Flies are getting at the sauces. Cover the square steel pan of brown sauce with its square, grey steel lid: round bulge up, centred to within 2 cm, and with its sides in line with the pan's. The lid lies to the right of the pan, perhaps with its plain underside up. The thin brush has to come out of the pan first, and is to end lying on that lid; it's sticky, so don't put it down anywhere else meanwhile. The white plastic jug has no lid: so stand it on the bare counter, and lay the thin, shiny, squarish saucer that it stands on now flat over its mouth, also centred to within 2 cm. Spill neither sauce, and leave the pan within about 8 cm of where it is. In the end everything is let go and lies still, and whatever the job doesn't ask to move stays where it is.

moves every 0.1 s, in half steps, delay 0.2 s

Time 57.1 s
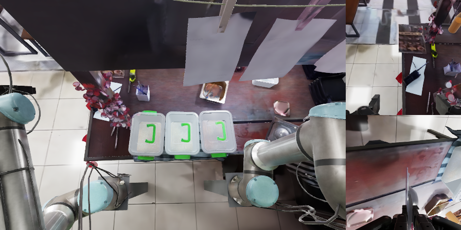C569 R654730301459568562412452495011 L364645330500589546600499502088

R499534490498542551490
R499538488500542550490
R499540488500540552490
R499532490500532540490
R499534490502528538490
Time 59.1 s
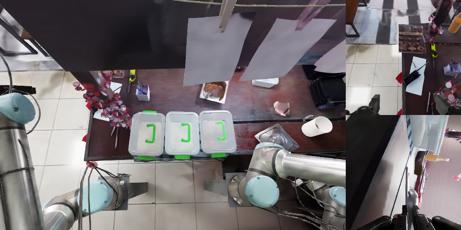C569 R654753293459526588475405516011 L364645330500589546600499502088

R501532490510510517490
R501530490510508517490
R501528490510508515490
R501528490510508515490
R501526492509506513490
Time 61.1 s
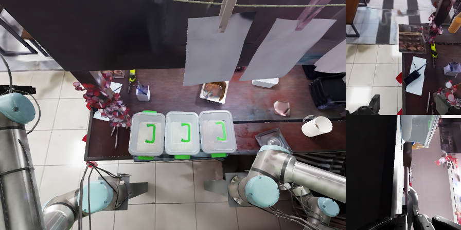C569 R655766289466503594498400503011 L364645330500589546600499502088

R500508498
R500508498504500502490
R500508498
R500508498504502502490
R500506498
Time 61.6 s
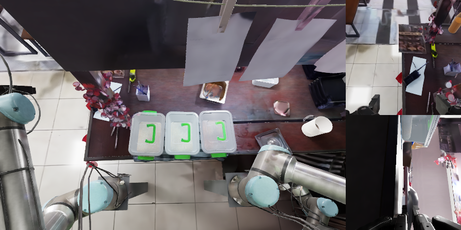C569 R655767289467502594499400502011 L364645330500589546600499502088

R500504498
hold
hold
hold
hold
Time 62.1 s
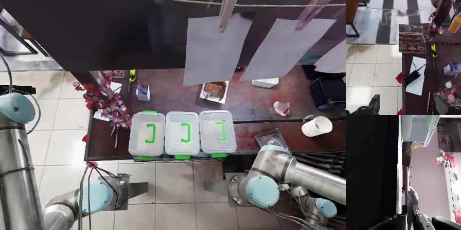C569 R655768289467500594500400500011 L364645330500589546600499502088

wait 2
R500502500
R500504500
R500506500
R500508500
R500510500
R500508500
R500508500
R500508500
R500508500
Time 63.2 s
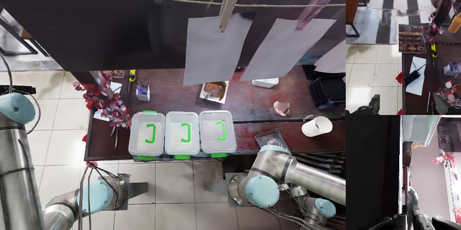C569 R655769289467500595500400500011 L364645330500589546600499502088

R500510500
R500510500498500500490
R500510500
R500508500
R500504500
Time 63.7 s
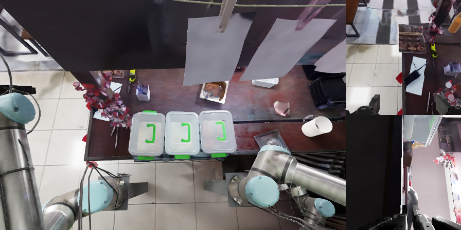C569 R655770289467500595500400500011 L364645330500589546600499502088

R500502500498500500518
R500502500500500500518
R500500500500500500518
R500500500500500500518
R500500500500500500510
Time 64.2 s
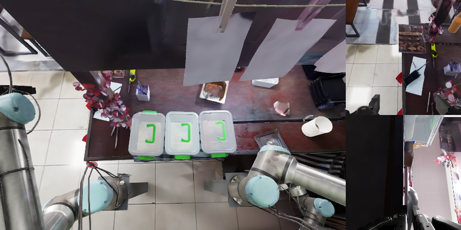C569 R655771288467501595500400501018 L364645330500589546600499502088

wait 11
R503500490
R508500479
R510502467
R514502462
R515498458498500500500
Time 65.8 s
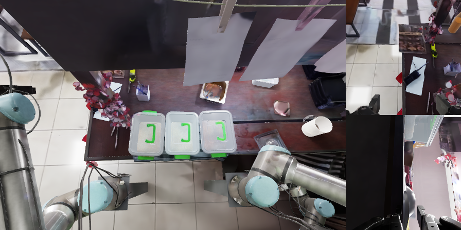C569 R655771288468501595500400501029 L364645330500589546600499502088

R515496456
R515492456496500502500
R515492458
R513466468483500506500
R510440477469502511500
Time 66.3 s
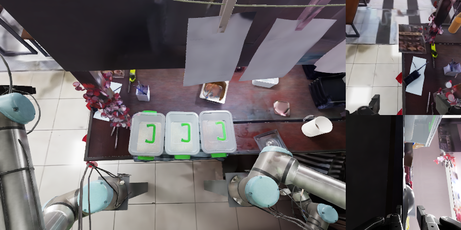C569 R657771281468501595500400502029 L364645330500589546600499502088

R503420494456504517500
R499410506448508522500
R490416523444512524500
R484428538442518524500
R483444544448518524500
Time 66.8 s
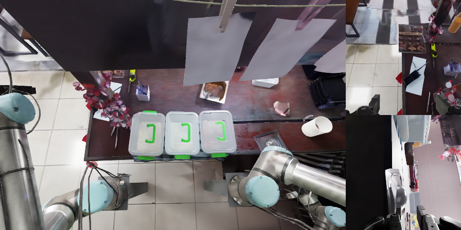C569 R658762279468514594507402518029 L364645330500589546600499502088

R481458546454518521500
R483468544460518519500
R486478538469516513500
R486480536471514513500
R486482536471514513500
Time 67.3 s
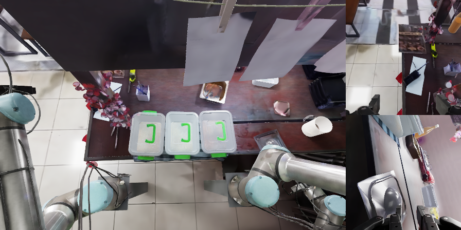C569 R655753286474536589523412542029 L364645330500589546600499502088

R486482538469514513500
R488482534473512511500
R488482534471514511500
R486482536471514513500
R486480538469514513500
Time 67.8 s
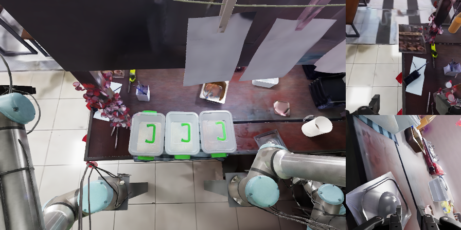C569 R654751291477547585531420552029 L364645330500589546600499502088

R488482534473514513500
R486482534473514513500
R486482536473514513500
R486482538471514513500
R488484534473512511500
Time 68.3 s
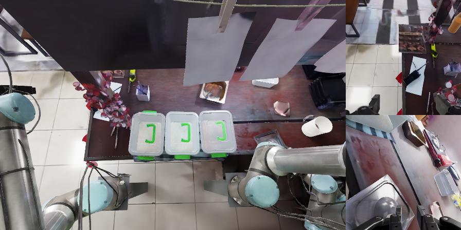C569 R651748296479558579541432561029 L364645330500589546600499502088

R486482534473514511500
R484482534473514511500
R482482536471516511500
R484484536473514511500
R482484536473516511500
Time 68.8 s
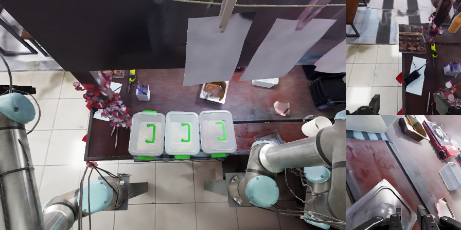C569 R649746302481568571550444566029 L364645330500589546600499502088

R482484538473516511500
R482484538473516511500
R480484538473516511500
R480484538475518509500
R478486539475518509500
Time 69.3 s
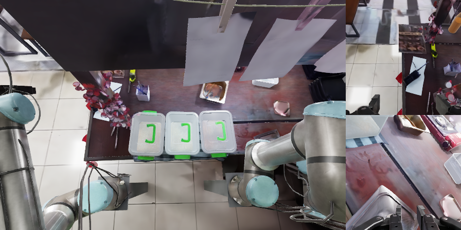C569 R646744307482576562559458569029 L364645330500589546600499502088

R478486541477518509500
R478486541477518509500
R482488534481516506500
R484488534481516506500
R482488534480516504500
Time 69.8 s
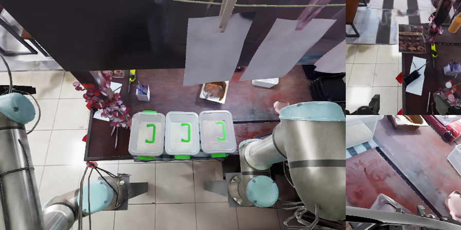C569 R643742312483582555566469568029 L364645330500589546600499502088

R480488536481518506500
R478488537481518506500
R482490534482516504500
R480490534482518504500
R480490536482518504500
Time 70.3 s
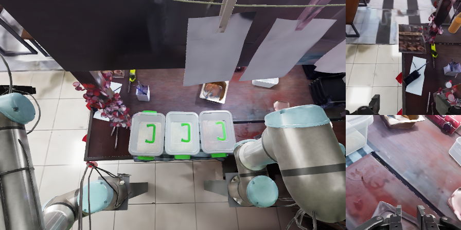C569 R640740318484586548573478564029 L364645330500589546600499502088

R478490539482518504500
R476490539482520502500
R476492539482518502500
R476492539482520502500
R474494539482520502500
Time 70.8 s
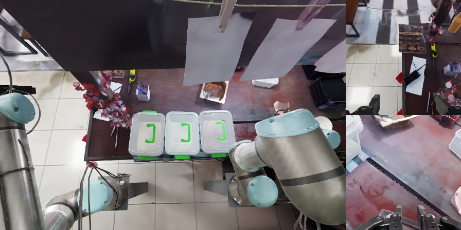C569 R636739323486590541580486559029 L364645330500589546600499502088

R474494539482520502500
R474494539484520502500
R474494539484520502500
R479494532488516501500
R479494532488516501500
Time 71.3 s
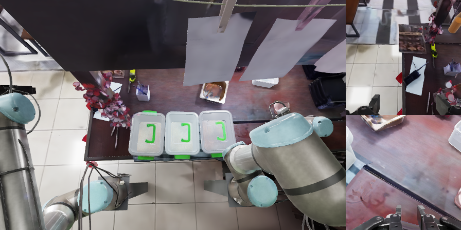C569 R632738329489594533586493550029 L364645330500589546600499502088

R477496533488516499500
R476496535488518499500
R474496537486518500500
R472496539486520500500
R477496533488516499500
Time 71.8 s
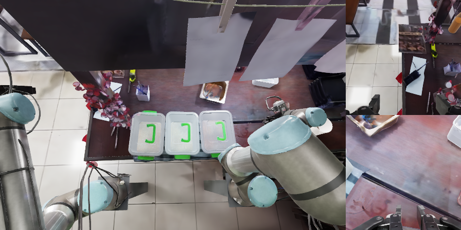C569 R629738334491596528590496544029 L364645330500589546600499502088

R475496533488516499500
R475496533488518499500
R474498535488518499500
R472498537486520500500
R472498539486520500500
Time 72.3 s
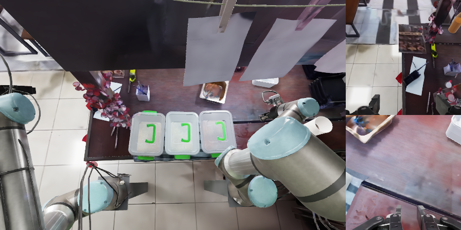C569 R625738339493597522594499535029 L364645330500589546600499502088

R475498533488518499500
R473496533488518499500
R473496533488518497500
R472496535488518497500
R470498538486518498500
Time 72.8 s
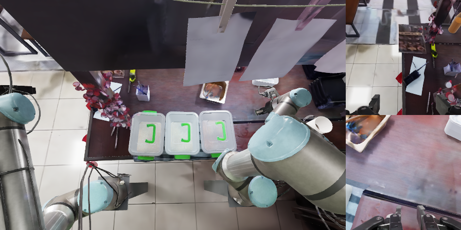C569 R621737344495599516597501526029 L364645330500589546600499502088

R470498540486518500500
R474498535488516499500
R474498535488518499500
R471498533488518499500
R472500535488518499500
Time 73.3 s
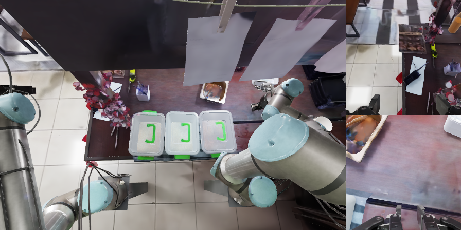C569 R616737350497600509599502516029 L364645330500589546600499502088

R470500536488518499500
R468500538488518499500
R468500538488518499500
R468500538488518499500
R468500536488518499500
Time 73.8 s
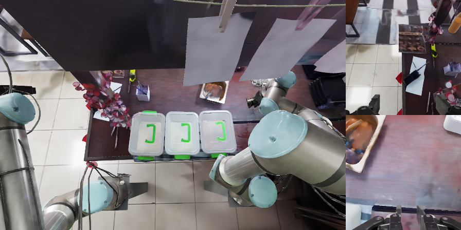C569 R612737355498600503600502506029 L364645330500589546600499502088

R468502536488516499500
R466502536488516499500
R466502536488516499500
R466502536488516499500
R470502534490516501500
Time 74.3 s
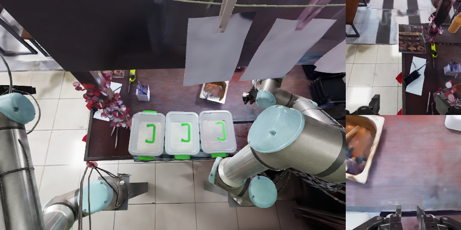C569 R607737360498600496600502497029 L364645330500589546600499502088

R468504534490516501500
R467504532492514501500
R466506534492514501500
R466506534492514501500
R466506534490514501500
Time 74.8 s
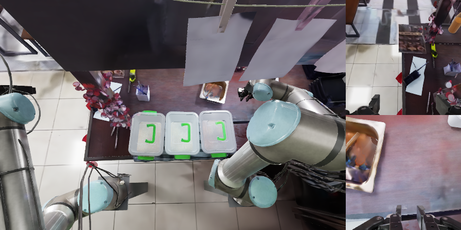C569 R602738365497600491599502488029 L364645330500589546600499502088

R464506534490514501500
R464506534490514499500
R465506532492514499500
R465506532492512501500
R465508530492512501500
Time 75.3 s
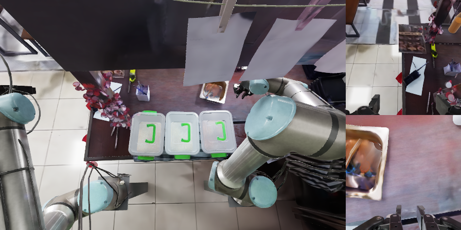C569 R597739370496599487598502482029 L364645330500589546600499502088

R465510530492512501500
R463510530492512501500
R463510532494512501500
R461510532494512501500
R461510532494510501500
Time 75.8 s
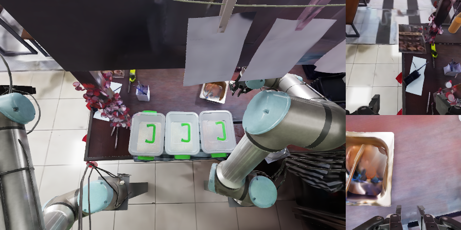C569 R592741375494598483597501475029 L364645330500589546600499502088

R461510530494510501500
R461512530494510501500
R461512530494510503500
R461512530494510503500
R461514528494510503500
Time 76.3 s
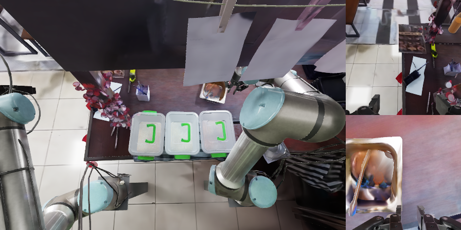C569 R587742379493598481595501470029 L364645330500589546600499502088

R461514528494510503500
R461514528494508501500
R461514528494508501500
R461514528496508500500
R461514528496508500500
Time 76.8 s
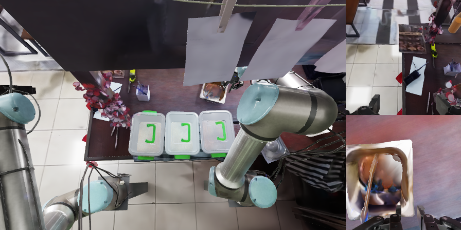C569 R581744383491597478594501465029 L364645330500589546600499502088

R461514528496508502500
R461514528496508502500
R461514528496508502500
R463512526496508502500
R465512526496508500500
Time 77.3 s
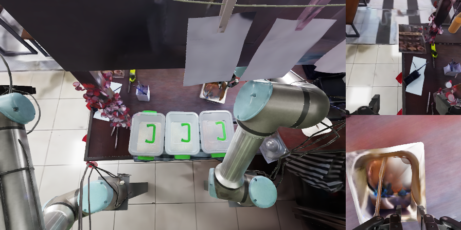C569 R575746387489597476592501461029 L364645330500589546600499502088

R468510524496508500500
R472510521496506500500
R474508519496506500500
R476508517496506500500
R481506512
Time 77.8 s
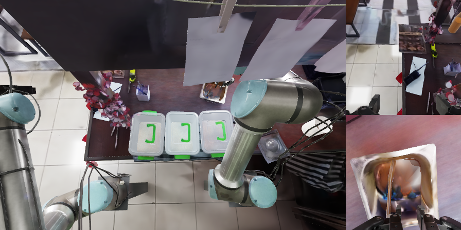C569 R570748391488596475590500457029 L364645330500589546600499502088

R483506512
R485506512
R485504512498502502500
R485504510
R485504510
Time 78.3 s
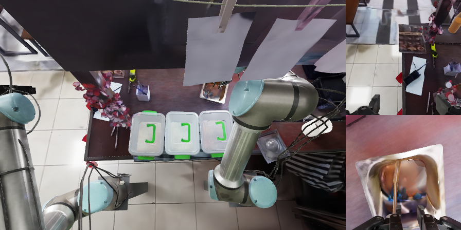C569 R568749393487596474589500455029 L364645330500589546600499502088

R487504509498502500500
R489504507
R489504507500504500500
R491504507
R491502507
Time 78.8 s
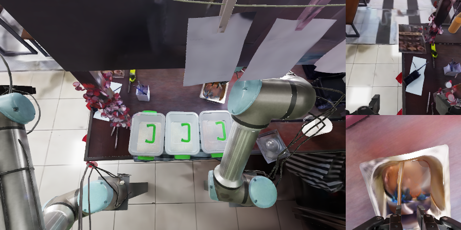C569 R566750394486595473589500454029 L364645330500589546600499502088

R491502507
R491502507
R491502507498502500500
R493502507
R493502507
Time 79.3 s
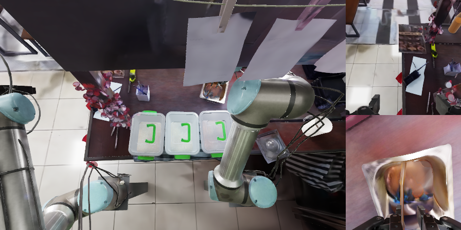C569 R565750395486595474588500453029 L364645330500589546600499502088

R492502505
R492502505
R492502505
R492502505
R492502505
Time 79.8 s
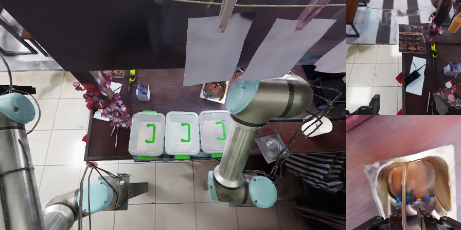C569 R564751396485595473588500452029 L364645330500589546600499502088

R494500503
R496500502
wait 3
R496512498
R493522495
R493532493500502500500
R493538491
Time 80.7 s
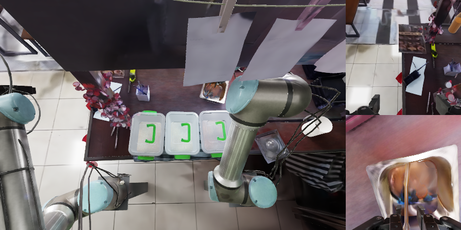C569 R563751396485595473588500452029 L364645330500589546600499502088

R493538491
R493532493
R493530493
R495528492
R495528492
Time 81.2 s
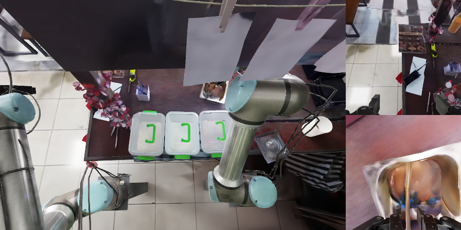C569 R561757395485595473587500451029 L364645330500589546600499502088

R495526492
R495524492
R497522492
R497520492
R497516494
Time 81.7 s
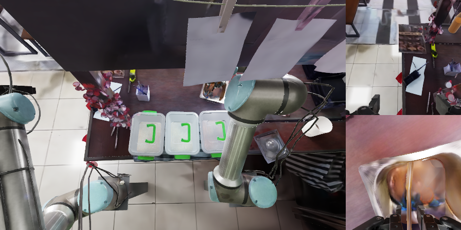C569 R561760394485595473587500451029 L364645330500589546600499502088

R497514494
R497514494
R499514494
R500512496
R500512496
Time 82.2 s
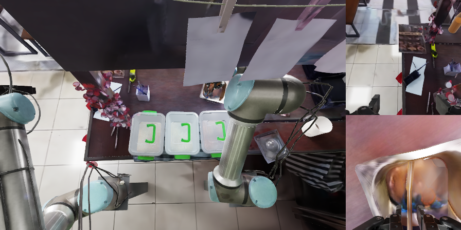C569 R560762394485595473587500451029 L364645330500589546600499502088

R500510496
R500510496
R500510496
R500510496
R500510496
